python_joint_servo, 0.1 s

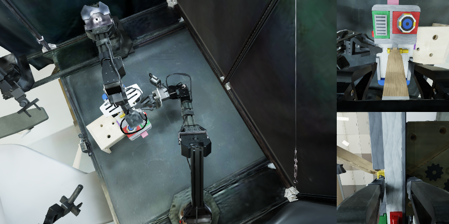R joints -22 48 -17 82 103 -34, -29 32 143, -99 10 0, 0 2 -100, 22. L joints -8 26 -40 -1 106 -19, -67 21 240, 0 5 -100, -98 -17 -1, 57. Camera -40 -298 1037, 13 27 -95, 90 -44 0
right.servo_j([-0.391, 0.837, -0.295, 1.434, 1.797, -0.594])
right.gripper.move(0.022)
left.servo_j([-0.138, 0.454, -0.691, -0.014, 1.854, -0.336])
left.gripper.move(0.057)

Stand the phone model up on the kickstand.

right.servo_j([-0.392, 0.836, -0.297, 1.439, 1.805, -0.591])
right.gripper.move(0.000)
left.servo_j([-0.159, 0.300, -0.607, 0.018, 1.748, -0.332])
left.gripper.move(0.017)
